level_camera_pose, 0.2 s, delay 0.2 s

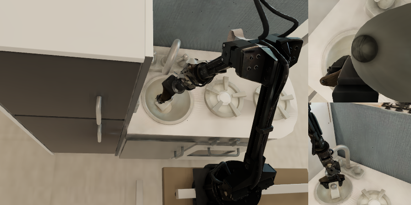R 170 690 295, -15 98 15, 71 0 70, 48. Camera 701, 18 92 35, 98 -19 0
R542672324485598515571500570048

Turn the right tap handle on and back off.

R546663322486598516575500567048
